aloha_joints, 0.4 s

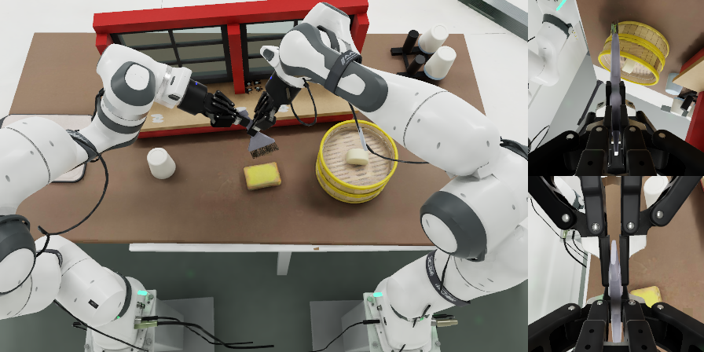R joints 22 -2 10 -113 42 104 -66, 365 14 250, -38 54 -75, 91 5 -42, 11. L joints -41 -19 12 -135 -65 118 80, 376 36 277, -15 -85 -50, 92 7 -39, 10. Camera -175 -22 1135, 42 1 -91, 0 -100 -1
[-0.707, -0.326, 0.202, -2.365, -1.130, 2.052, 1.397, 0.12, 0.380, -0.034, 0.171, -1.974, 0.732, 1.817, -1.153, 0.12]

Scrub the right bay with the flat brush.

[-0.707, -0.327, 0.200, -2.365, -1.130, 2.052, 1.396, 0.39, 0.371, -0.029, 0.176, -1.968, 0.722, 1.811, -1.148, 0.00]
